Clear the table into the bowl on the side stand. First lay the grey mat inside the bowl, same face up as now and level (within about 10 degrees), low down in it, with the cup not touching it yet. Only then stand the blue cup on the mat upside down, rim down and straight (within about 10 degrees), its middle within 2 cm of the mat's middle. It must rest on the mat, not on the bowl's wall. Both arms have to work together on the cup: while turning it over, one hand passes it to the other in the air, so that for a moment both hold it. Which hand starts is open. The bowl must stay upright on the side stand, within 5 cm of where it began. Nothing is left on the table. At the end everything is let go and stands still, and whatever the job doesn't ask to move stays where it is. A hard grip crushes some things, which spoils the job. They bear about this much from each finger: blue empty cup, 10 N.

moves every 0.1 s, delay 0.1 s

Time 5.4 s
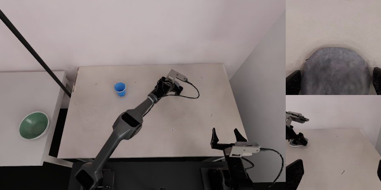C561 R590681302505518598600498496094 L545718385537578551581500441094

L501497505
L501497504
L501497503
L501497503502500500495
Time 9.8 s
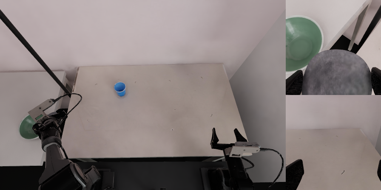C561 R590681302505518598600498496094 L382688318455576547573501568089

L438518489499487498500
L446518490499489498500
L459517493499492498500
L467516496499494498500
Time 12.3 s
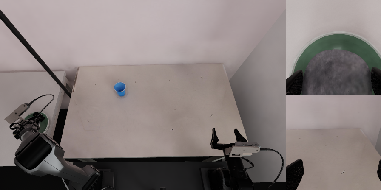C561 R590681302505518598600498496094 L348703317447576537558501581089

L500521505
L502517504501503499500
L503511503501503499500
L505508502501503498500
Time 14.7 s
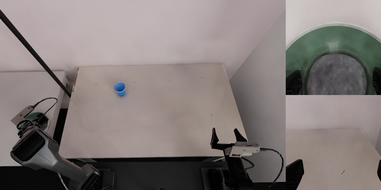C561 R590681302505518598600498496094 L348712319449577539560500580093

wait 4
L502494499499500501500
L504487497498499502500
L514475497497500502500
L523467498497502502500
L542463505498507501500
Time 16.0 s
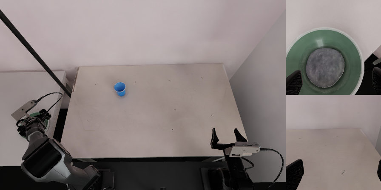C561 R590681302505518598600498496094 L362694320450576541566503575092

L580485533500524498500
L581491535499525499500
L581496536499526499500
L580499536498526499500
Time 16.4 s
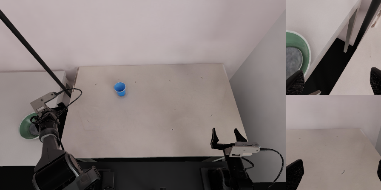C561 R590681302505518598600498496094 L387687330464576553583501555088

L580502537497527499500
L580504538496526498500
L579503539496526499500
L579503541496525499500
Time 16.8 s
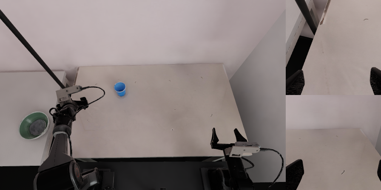C561 R590681302505518598600498496094 L414685341482578560596501528088

L579507541495524499500
L579509540495523499500
L573510537495520500500
L567509534496518500500
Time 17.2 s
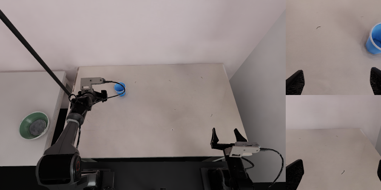C561 R590681302505518598600498496094 L439685354499580560600501501088

L555509528497514500500
L547508524498512500500
L536507518498509500500
L528506514499507500500
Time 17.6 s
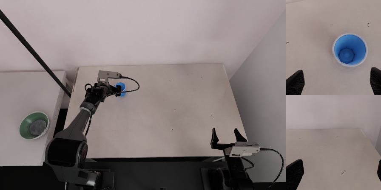C561 R590681302505518598600498496094 L456687362508582557599501486088

L517505508499504500500
L510504505
L506503503
L506503503
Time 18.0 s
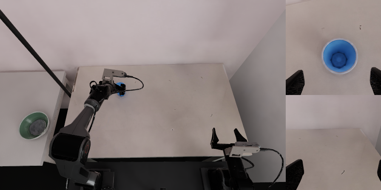C561 R590681302505518598600498496094 L460688364510582556598501482088

L505503503
L505503503
L504502502
L503501501
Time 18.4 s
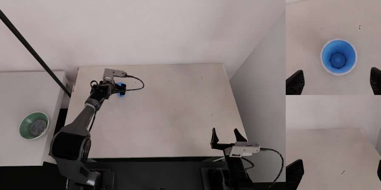C561 R590681302505518598600498496094 L461688365510582556598501482088

L502500501
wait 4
L501504503
L502508506
L504516512
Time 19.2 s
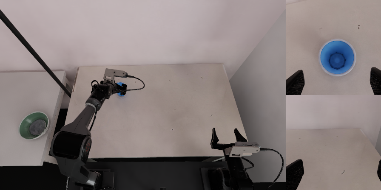C561 R590681302505518598600498496094 L462689365510583555598501481088

L505520517
L505523519
L504522520
L503519517
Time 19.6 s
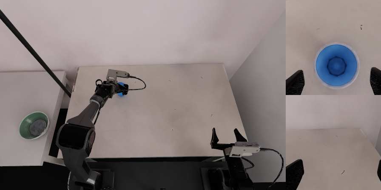C561 R590681302505518598600498496094 L463697370510583555598501481088

L503514515
L503509512
L502505510
L501500506
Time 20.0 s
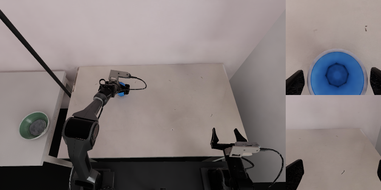C561 R590681302505518598600498496094 L464704374510583554598501481088

L501497504
L501494502
L501494502
L500494502503500500495
L500494502503500500495
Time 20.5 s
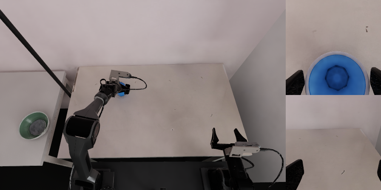C561 R590681302505518598600498496094 L464705375510583555598501481087

L500495501502500500495
L500496499501500500495
L500497498501500500495
L499498499500500500495
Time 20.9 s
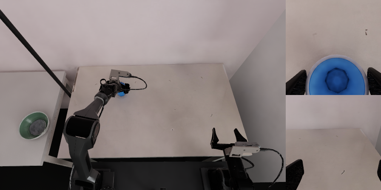C561 R590681302505518598600498496094 L464704376510582556598501481079

L499499499500500500495
L499500499500500500495
hold
hold
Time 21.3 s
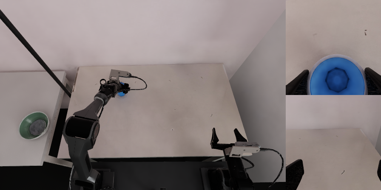C561 R590681302505518598600498496094 L464704375510582556598501481072

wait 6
L500500500500500500495
L500500500500500500495
L500500500500500500495
L500500500500500500509
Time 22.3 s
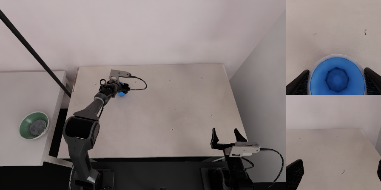C561 R590681302505518598600498496094 L464703375510582556598501481071

hold
hold
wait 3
R494499503496496499500 L500496497
R488499505492493499500 L499491494
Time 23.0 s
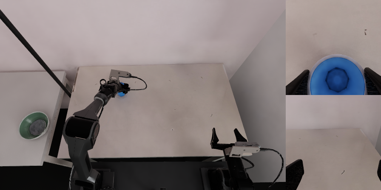C561 R590681302505518598600498496094 L464703375510582556598501481071

R476497510484486497500 L498482488500499499500
R468492514480481496500 L496476483
R455490519477474494495 L495472478499498497500
R446490522476470493495 L494470475499497496500
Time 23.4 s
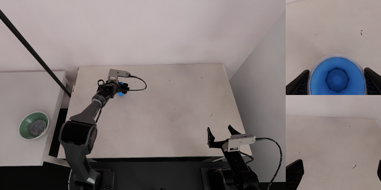C561 R582681305489535593599496513093 L464697372511581558598500480071

R435489525476467492495 L492470474500497496500
R429488526478465492495 L490470474500497496500
R423487526482464494495 L489471474501497495500
R420487525485463496495 L489472473501496495500
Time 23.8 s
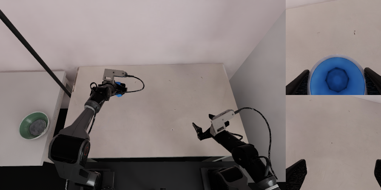C561 R562677314463559571587496548086 L463685364514579560598496483071

R417486523488464499495 L490473474501496494500
R416484521491464502495 L491473474502496494500
R416481519495464506500 L491474475502496494500
R416478517497464510500 L491475475503497494500
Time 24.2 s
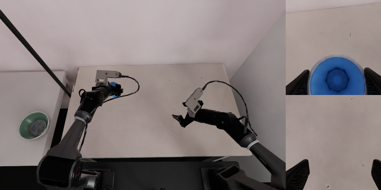C561 R536675325443569545563501578079 L460672355516575565599491486071

R415475514500464514500 L491478478502497494500
R415471511503464518500 L492481481502497494500
R415466509507464522500 L493486485501497495500
R415460507509464526500 L494491488501498496500
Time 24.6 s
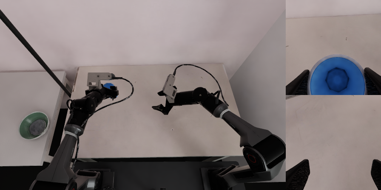C561 R510674337425562523533504594079 L458662347519569570598485488071

R423456502512467528500 L496496493500498497500
R431451497513470529500 L497500496499498497500
R445449491512474527500 L497505500497499498500
R455445487511478526500 L498508503496499498500
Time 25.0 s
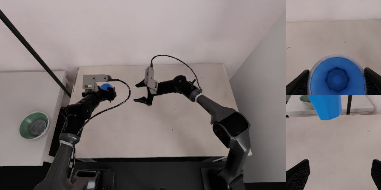C561 R486674347411545508507495600079 L457657343520566573598483488071

R469444482509481522500 L498510504496499499500
R478443478507484520500 L499509505497499499500
R489443475504486517500 L499509506497499499500
R495444473502488515500 L498509506497499499500
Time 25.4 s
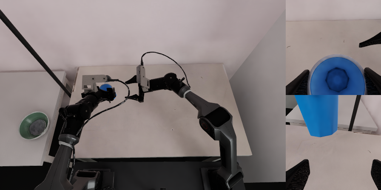C561 R476674351406534502498486599079 L457657343520566572598483489071

R498444472501489513500 L499508505497499499500
R500443471501490513500 L499506504
R500443471501490513500 L500503503
R500444471501489512500
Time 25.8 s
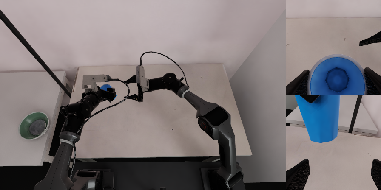C561 R475674351405533502497485599079 L456659343520568571598482490071

R500450473500490511500 L500498501
R501462477500491508500 L500498501
R501476483499493505500
R501489489499495503500
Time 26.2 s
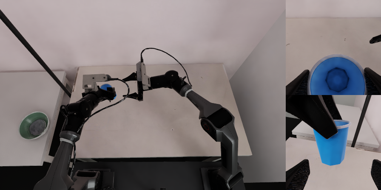C561 R475662347403524496492484598079 L456659344520568571598482490071

R500498494
R500501498
hold
R500502500
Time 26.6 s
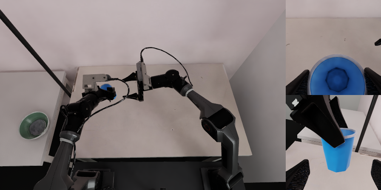C561 R475659344403522493489484598079 L456659344520568571598482490071

R500502500
R500502501
R500502501
R500502501
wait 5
R495504500
R489505499
R478508498
R469509497500501499500
